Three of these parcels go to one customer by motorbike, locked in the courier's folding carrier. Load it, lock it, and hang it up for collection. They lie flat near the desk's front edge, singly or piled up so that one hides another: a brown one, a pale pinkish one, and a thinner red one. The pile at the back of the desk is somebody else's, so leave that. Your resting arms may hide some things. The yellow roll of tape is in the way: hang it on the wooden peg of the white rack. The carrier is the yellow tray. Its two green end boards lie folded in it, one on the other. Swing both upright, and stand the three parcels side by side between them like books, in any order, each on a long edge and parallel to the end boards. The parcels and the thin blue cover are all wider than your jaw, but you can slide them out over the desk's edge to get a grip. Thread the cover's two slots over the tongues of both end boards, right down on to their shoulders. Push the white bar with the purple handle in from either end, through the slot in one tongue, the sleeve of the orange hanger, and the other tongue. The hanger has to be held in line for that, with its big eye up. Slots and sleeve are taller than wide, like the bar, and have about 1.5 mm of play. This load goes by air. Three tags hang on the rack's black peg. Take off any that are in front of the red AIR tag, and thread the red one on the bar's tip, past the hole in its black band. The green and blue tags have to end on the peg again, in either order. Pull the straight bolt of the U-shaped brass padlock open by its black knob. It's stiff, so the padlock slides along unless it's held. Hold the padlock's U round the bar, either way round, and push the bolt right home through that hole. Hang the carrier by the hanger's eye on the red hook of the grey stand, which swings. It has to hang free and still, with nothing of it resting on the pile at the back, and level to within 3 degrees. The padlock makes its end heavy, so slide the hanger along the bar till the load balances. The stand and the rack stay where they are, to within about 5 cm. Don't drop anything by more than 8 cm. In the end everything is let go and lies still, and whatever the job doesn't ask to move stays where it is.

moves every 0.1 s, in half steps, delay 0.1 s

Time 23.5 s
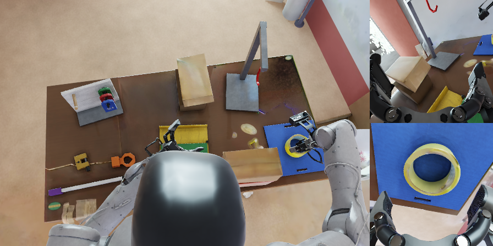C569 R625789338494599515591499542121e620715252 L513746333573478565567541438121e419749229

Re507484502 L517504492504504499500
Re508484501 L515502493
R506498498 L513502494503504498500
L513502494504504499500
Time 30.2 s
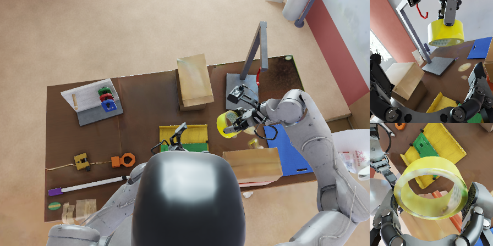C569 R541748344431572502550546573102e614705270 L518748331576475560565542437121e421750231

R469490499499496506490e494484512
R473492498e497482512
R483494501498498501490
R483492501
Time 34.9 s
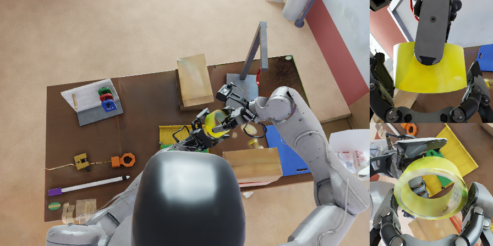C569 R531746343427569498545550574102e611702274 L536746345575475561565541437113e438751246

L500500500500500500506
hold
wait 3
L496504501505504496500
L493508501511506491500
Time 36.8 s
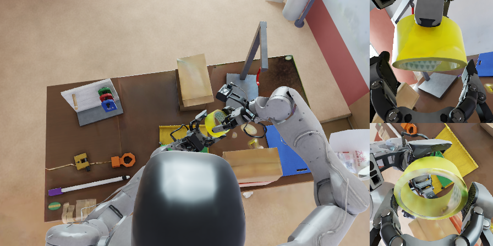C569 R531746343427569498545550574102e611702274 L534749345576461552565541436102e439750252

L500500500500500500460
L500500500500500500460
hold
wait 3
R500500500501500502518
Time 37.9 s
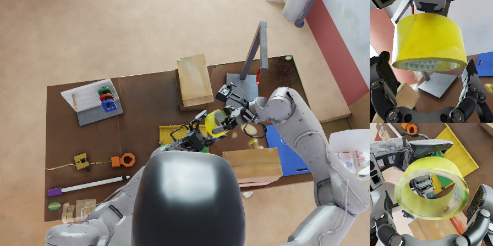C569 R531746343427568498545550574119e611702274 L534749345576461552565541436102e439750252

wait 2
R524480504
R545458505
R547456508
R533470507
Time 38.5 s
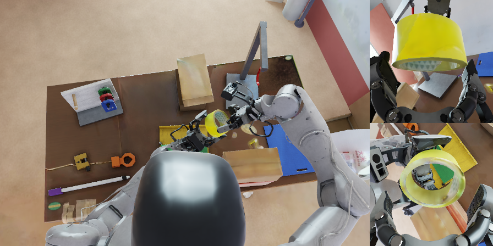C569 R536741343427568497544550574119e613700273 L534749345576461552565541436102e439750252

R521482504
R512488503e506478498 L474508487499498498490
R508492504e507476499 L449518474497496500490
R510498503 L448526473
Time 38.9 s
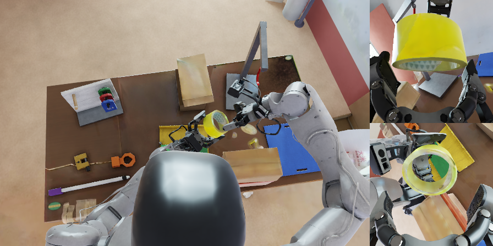C569 R539737343427568498544550574119e614697272 L531750344575460552566541437102e437751250

R507496502 L442518485490490497490
R506496501 L431510493485484494490
R506496501 L434510494485484494490
R504498502 L435508495485484494490
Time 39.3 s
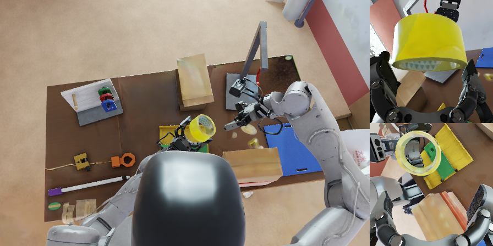C569 R541737343427568498545550574119e615695272 L517753341569464562572534439102e429751239

R504496502e503480500 L429506497483482495490
R506496501e503476500 L430508499483482495490
R510498503 L429508497483484495490
R507498502 L428508499482482494490
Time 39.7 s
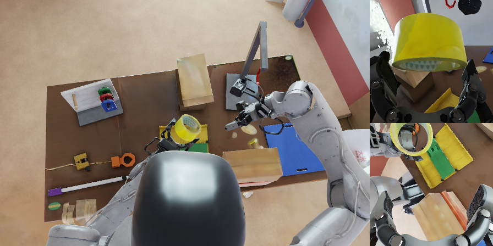C569 R541736343427568498545550574119e615693272 L503754341559469574580523445102e425751229

R504498502 L429508497483482495490
R500500500 L432506495483482495490
R497504500502498499500 L426506497482482494490
R496506498e498484504 L432506498483484495490
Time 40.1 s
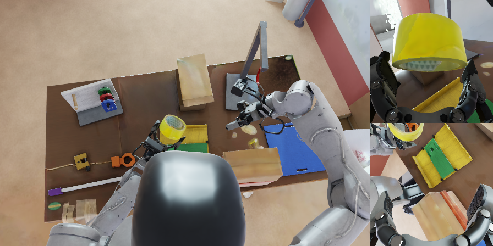C569 R542736344427569498545550574119e615692272 L491756341549476584587515453102e422749222

R481518495503494495500e493486511 L430508499483482495490
R471530492507490489500 L426506497482482494490
R463530491505488491500 L431506496483484495490
R463532489504488492500 L431506496485482497490
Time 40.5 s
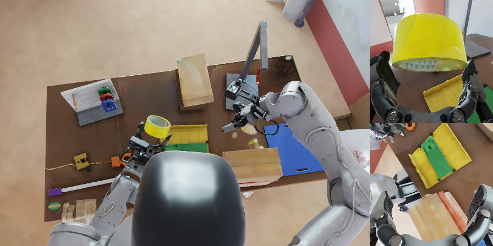C569 R538740343431572497543545578119e614691273 L477757341538485591593505463102e419746214

R461534490505488491500 L429506497483482495490
R463534489504488492500 L432506498483484495490
R462534487505488493500 L429506497483482495490
R463536489505490491500 L426506497482480494490
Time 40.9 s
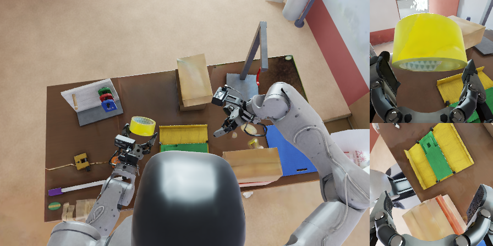C569 R531746341436576495540539583119e611692277 L462759341526496597597498474102e418744208

R463534489504490492500 L432504498483482495490
R463532489505488493500 L432504498485484494490
R463534489505488491500 L428504499485482494490
R464532487505488491500 L429506497483482495490
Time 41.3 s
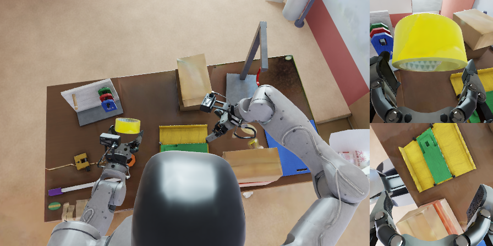C569 R523754339442581494536532588119e606694280 L446760341511509599599491490102e417742204

R463530489507488492500 L432504498483484495490
R464532487505490491500 L428504499483482495490
R464530487504490492500 L430502499485482497490
R464530487504488492500 L432502498483482495490
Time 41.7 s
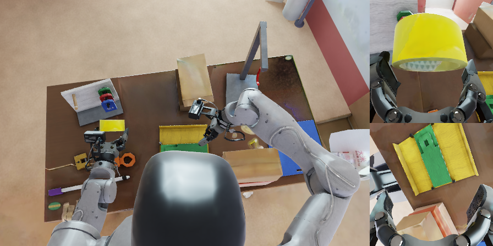C569 R518759337447585493532527591119e602695283 L434762341501520598599487502102e417741202

R466530489505488491500 L429504497482482494490
R469528489507490492500 L432500501486484496490
R463534489507486489500 L430498502486482496490
R458540485507484487500 L427500502485482494490
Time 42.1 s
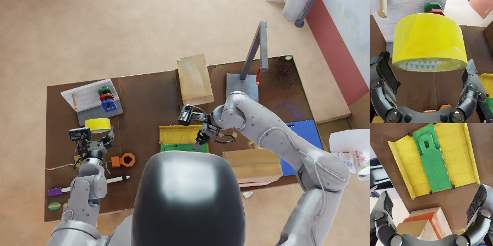C569 R512765336453588494526521594119e597696287 L420764341490532594597484516102e417741203

R456538484506484488500e456520519 L433498502486484496490
R455540482507482487500e452522517 L433498512488484497490
R451542483510480484500 L433498525488486497490
R459532484507484489500 L449498523492490499490
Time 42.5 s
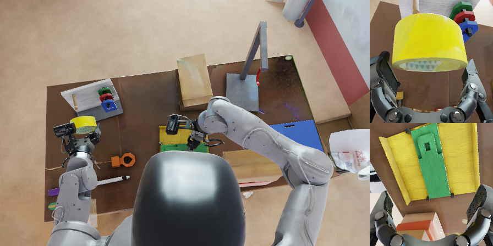C569 R504773333464593495517512598119e588699290 L406765342481544588594483529101e415742208

R464532483507484489500 L461496538497494500490
R464538487509482485500 L468502556
R464530483506484488500 L471498551500498500490
R462532484507484487500 L479500550
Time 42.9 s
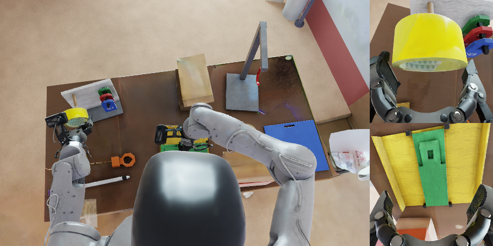C569 R496779330473596496506505600119e579701293 L398765350478546586593483534101e412745217

R464534487512484486500 L480506552
R465530485508486488500 L483504546
R481516489502492493500 L486508537
R492506496 L491512530
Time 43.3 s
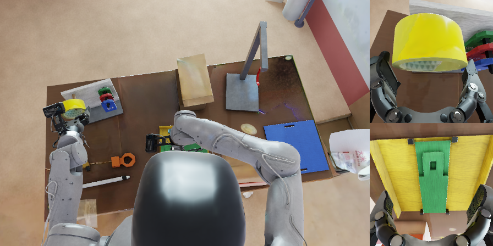C569 R490785328481598500497499600119e570702295 L394766359477546586592483534101e410746226

L491512525
L494508518
L496508511
L499512506
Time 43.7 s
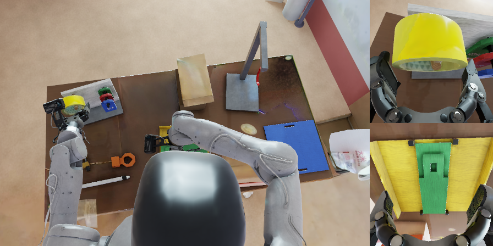C569 R490785328482598500496499600119e569702295 L393768363477546586592483534101e410746231

L500514503
L500514503
L500514503
L501512504
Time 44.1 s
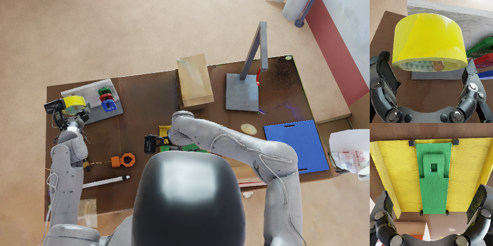C569 R490785328482598500496499600119e569702295 L392771364477546586592483534101e411746231

L501508502
hold
hold
hold
R490518500500500487460 L504506505
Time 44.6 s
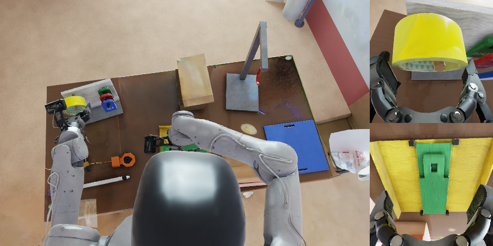C569 R490785328482598500496499600119e565703295 L392772364477546586592483534101e411747232

R480534503502500473460 L506512508
R469542499502498470460 L509514508
R469540499503498475472 L509514508
R480526498502498486484 L505508506
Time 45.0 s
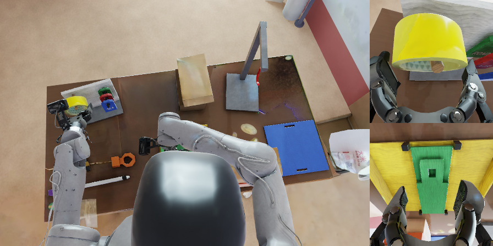C569 R487792329499600501496499600071e555704295 L393775365477546586592483534101e412747232

R489522499501498494494 L502502503
R498526501
R499526498
R499522498500500497500
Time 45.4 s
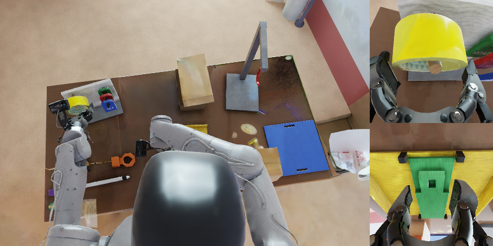C569 R485798328504600501495499600061e547707293 L394775366477546586592483534101e412747233

R498516501
R497514500
R498514501
R500516500
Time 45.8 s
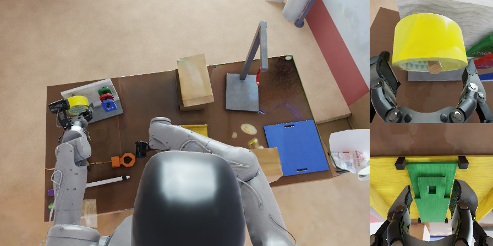C569 R485801328505600501495499600061e545709292 L394775366477546586593483534101e412747233

R500514500
R500508500
hold
hold
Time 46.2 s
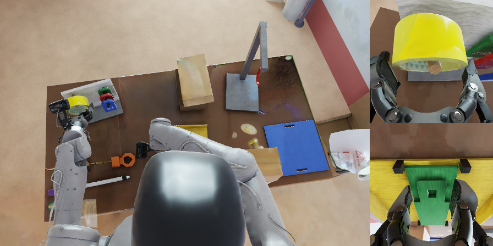C569 R485803328505600501495499600061e544709291 L394775366477546586593483534101e412747233

hold
R500502500500502500460 L500500500500500500519
R500502500500502500460 L500500500500500500519
R501504502502500499460 L500500500500500500516
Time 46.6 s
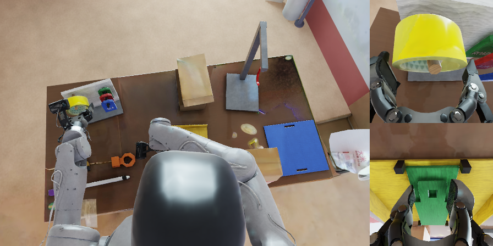C569 R484802328505600501495499600047e543709291 L394775366477546586593483534109e412747233

R503504500499500498460
R503504500500500500460
R503504500500500500460
R503504500
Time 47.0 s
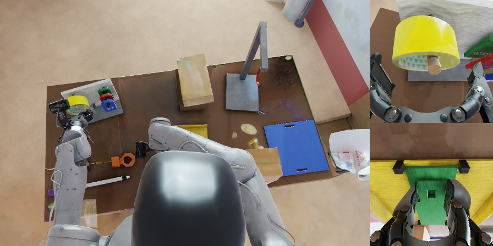C569 R484802329506600501495499600042e543709291 L394775366477546586593483534119e412747233

R503504500
R503504500
R503504500
R503504500
R503504500
R503504500
R503504500
R503504500
R503504500
R503504500
R503504500
R503504500
R503504500
R503488500500500510504 L507486474
R503472500499500521500 L516472449
R505464503499502524500 L515468442498502501500
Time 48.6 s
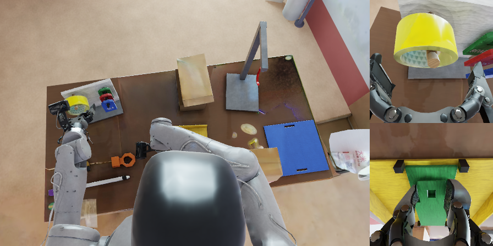C569 R484801328501600501494499600042e547709292 L395773363477546586593483534119e412747230

R509456505498502530500 L531470455491514505500
R512448506497502535500 L548470467485526507500
R519442508499502537500 L554472485483530508500
R523444507499502537500 L553480493482530509500
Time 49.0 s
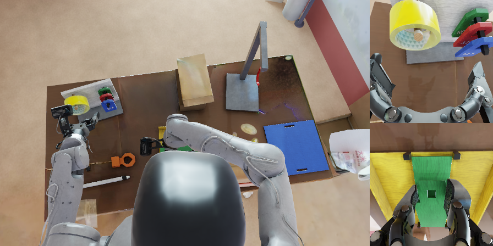C569 R485792328479598499495500600042e564706294 L403768354486553584596488523119e407744224

R529442508499502537500 L554480501483532508500
R535442508499502537500 L552476505483532508500
R543440509499502537500e597508464 L551478503483532508500
R550440511497502535500e593510457 L552476505483532508500
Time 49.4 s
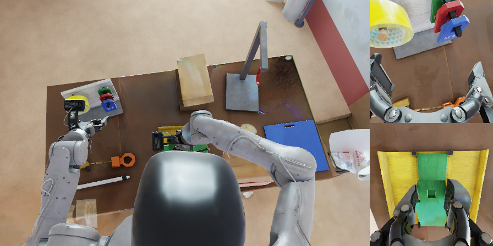C569 R491779328450587497494500600042e586704289 L415765353504566575600496499119e399740231

R554444511497506535500 L552480502483530508500
R557448511500510536500 L552482502486532508500
R564454510500512536500 L553488499486532508500
R566458509499512534500 L552490497485532510500
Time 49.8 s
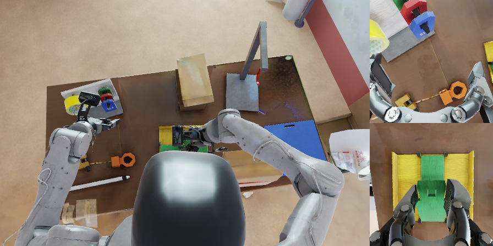C569 R500769329432573497497500600042e600706281 L425763352515574565598499479119e395736239

R570466511499514534500 L555492495487532510500
R570470511500514536500 L555492495489532509500e474466548
R574478510500514533500 L555498489489534509500e474462548
R577484510500514533500 L551500487489534511500
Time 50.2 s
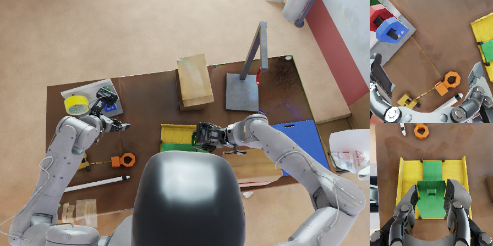C569 R512762330415553503504501600042e612708270 L437762350524582553590502456119e392732249

R577490510502514534500 L556506487490534510500
R578496512502514534500 L558504487492536509500e493472546
R549500507501510517500 L559508481491536507500e489466544
R521502507500506503500 L553508483493534511500
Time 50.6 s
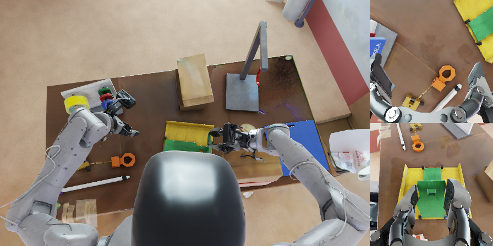C569 R526759331406532510511502599042e618711261 L449764346530587539575503434119e391727258

R505500503e503484508 L555514479495534509500
R505500503e503480510 L559514478495536507500e507482541
R505500503 L560516476495536507500e505474542
R505500503 L554516478497536510500
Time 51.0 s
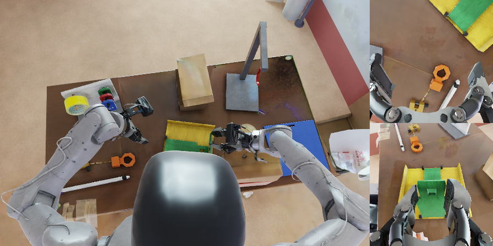C569 R527760331405531511512502599042e619709261 L460767341533591526555504417119e392724265

R505500503 L558518477496536508500
R505500503 L560518476495536507500e523486545
R504500502 L536508487497520505500e505472535
R504500502e502484509 L527506492499518506500
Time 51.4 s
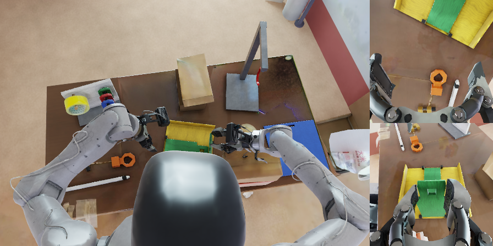C569 R527760331406531511512502599042e619708261 L471771335534593515533503406119e396723273

Re500482510 L531510488499522506500
L538512483497522505500
L522506493497512502500e502470529
L518502496498508501500e495462529
